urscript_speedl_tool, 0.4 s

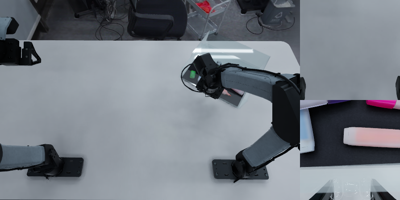R 270 682 421, 26 89 37, 82 -1 -57, 41. L -400 425 371, 2 90 45, 100 -2 0, 98. Camera 733, 0 88 47, 100 0 0

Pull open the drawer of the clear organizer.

speedl(in_tool([-0.061, 0.000, -0.029, 0.00, 0.00, 0.00]), a=5) # right
rq_move(183) # right
speedl(in_tool([0.000, 0.000, 0.000, 0.00, 0.00, 0.00]), a=5) # left
rq_move(0) # left
